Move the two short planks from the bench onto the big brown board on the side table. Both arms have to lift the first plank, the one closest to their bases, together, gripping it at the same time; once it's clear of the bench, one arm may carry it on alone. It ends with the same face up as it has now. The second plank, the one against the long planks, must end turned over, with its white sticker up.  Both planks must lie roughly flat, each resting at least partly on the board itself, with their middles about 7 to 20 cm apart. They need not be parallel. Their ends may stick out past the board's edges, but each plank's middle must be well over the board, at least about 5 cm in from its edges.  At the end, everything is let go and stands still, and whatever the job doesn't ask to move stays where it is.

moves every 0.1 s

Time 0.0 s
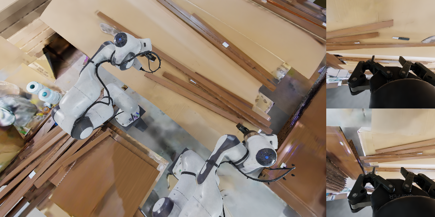C576 R622718268533587537426500567088e509677167 L475720397531588537424499565088e387677275

R495506508499504501500 L502506499499503501500
R489513516498507502500 L503511499498507502500
R482520526497512503500 L505518498497511503500
R478525534496514504500 L508522498496514503500
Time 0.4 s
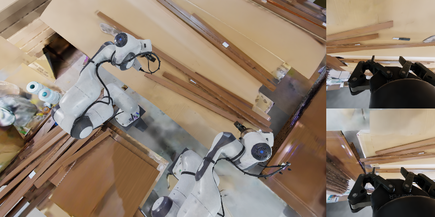C576 R618721271534588532430501572088e509676168 L475723396531589534427499569088e386677276

R482523532497513504500 L509520498496513503500
R482524533497513504484 L510521499496514503480
R483524534498514505484 L511521499497515504480
R482524534498515505484 L510522500497516504480
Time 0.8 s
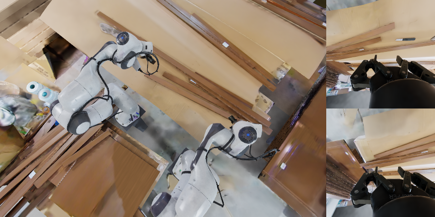C576 R612729280535591524440502580073e509671174 L477729395532591526437500577070e385674281

R481525536498516505500 L510524500497517504495
R481525537498516506500 L510525500498517505500
R482523537499516506500 L509525501498516505500
R482523539499516506500 L509525501498517506500
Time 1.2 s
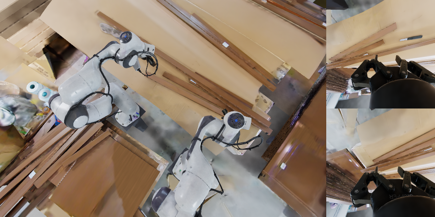C576 R605737288534593516453502588072e511666182 L479736394532593518449501586068e384670288

R482523540499516507500 L508526501499517506500
R481523540499516507500 L508525502499517506500
R481524541499516507500 L508526502499517506500
R480524542499516508500 L508527502499517507500
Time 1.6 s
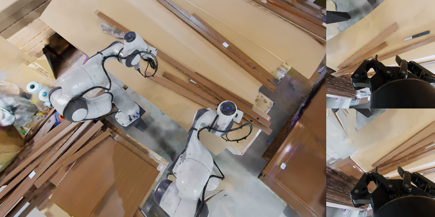C576 R600744296532594510466502594072e514661191 L481743393531594511462501592068e385666294

R480524541500516508500 L507526502500516507500
R479525542500516508500 L507526503500516507500
R479526543500516508500 L508526503500517507500
R479526542501515508500 L507526503500517507500
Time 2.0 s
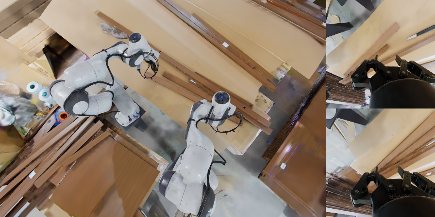C576 R592753307528596503482502598072e520655203 L483752392526596505478501597068e388662302

R478526542501515508500 L507526504501517507500
R477527542501516509500 L508527504501517507500
R478526541501516508500 L507525505501517507500
R478527542501516508500 L507526504501517507500
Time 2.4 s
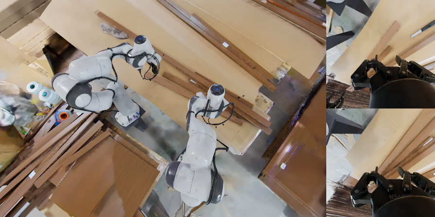C576 R585761316522598500498501600072e528652214 L485760391522598501493501600068e392658309

R479528542501515508500 L507527505501517507500
R481527540501514507500 L507526505502517507500
R481528541502514507500 L508528506502517507500
R480529541502515507500 L508529506502517508500
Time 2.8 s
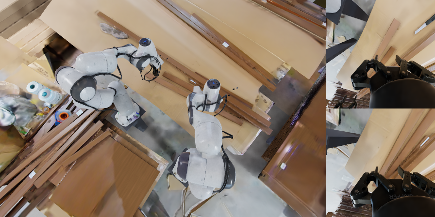C576 R579769325516599497512500599072e539651224 L487768390517599498508501600068e398654316

R480528540502515507500 L508528506502517508500
R478529541502515508500 L507530506502517508500
R477530542503514509500 L507531506503518508500
R477531541503514509500 L507531506503517507500
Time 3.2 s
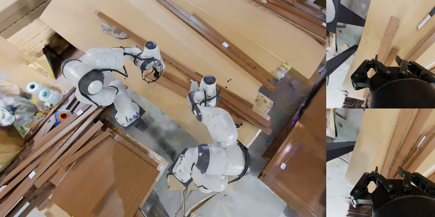C576 R574777334512599497527500596072e557652234 L489777389511599497523501597068e407651322

R476533541503514510500 L507533506503517507500
R477532538502513508500 L507532506503516507500
R480529534502511507500 L506529507503515506500
R484524528502509505500 L505524507503512506500
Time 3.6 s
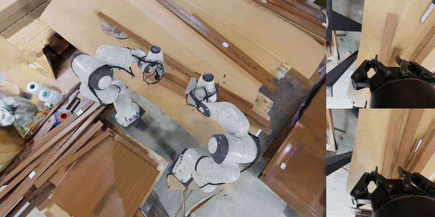C576 R567787343504600498539501592072e572658243 L491786389505600498536500593068e417650328

R488519524502508503500 L504521507503510505500
R492515520502506501500 L503517506502509504500
R494512517502505500500 L503514506502508503500
R494510515501504500500 L502512506502507502500
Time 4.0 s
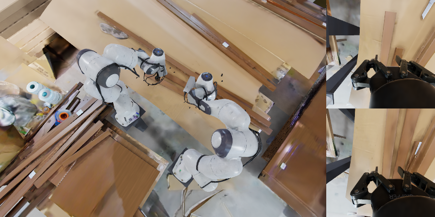C576 R565792347501600498544501590072e576662248 L492791389502600499543500590068e424649331

R495508514501504500500 L503510505502505502500
R496508514501503500500 L503509505501505502500
R497508513502503500500 L503509504501505502500
R497508513502503500500 L503509504501505501500
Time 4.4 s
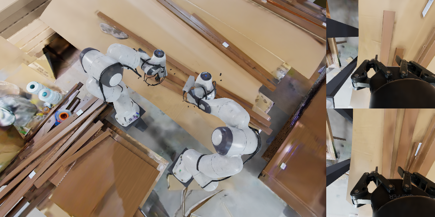C576 R563794349500600499547501588072e578664251 L492793389501600500546500589068e427649332

R497507511 L503508504501504501500
R498505510 L502506504501503501500
R498502509 L502503503
R499501508 L502502503
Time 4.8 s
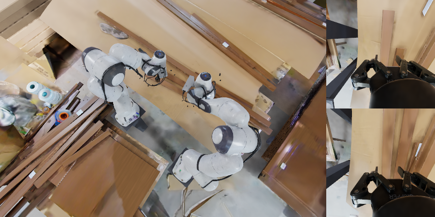C576 R563795349499600499548501588072e578665252 L492795389500600500547500588068e429649333

R500500507 L502500503
R500500507 L502500503
R500500506 L502501503
R499501504 L501501503
